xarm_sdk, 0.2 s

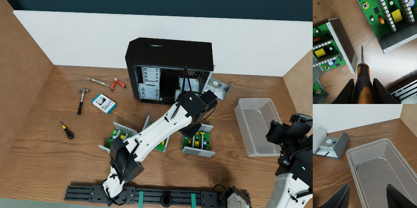R 274 -408 286, 85 -23 -47, -28 -96 -5, 39. L 255 -47 226, 8 -2 -100, -59 -81 -4, 19. Camera 6 48 870, 50 3 -87, 6 -100 0
right.set_servo_cartesian([273.8, -408.4, 286.1, -173.7, -61.9, -22.1])
right.set_gripper_position(354)
left.set_servo_cartesian([255.2, -46.9, 225.9, -177.9, -4.5, -36.3])
left.set_gripper_position(178)

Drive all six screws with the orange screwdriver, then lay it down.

right.set_servo_cartesian([273.8, -408.4, 286.1, -173.7, -61.8, -22.0])
right.set_gripper_position(362)
left.set_servo_cartesian([258.3, 1.1, 231.3, -177.8, -5.8, -5.1])
left.set_gripper_position(0)
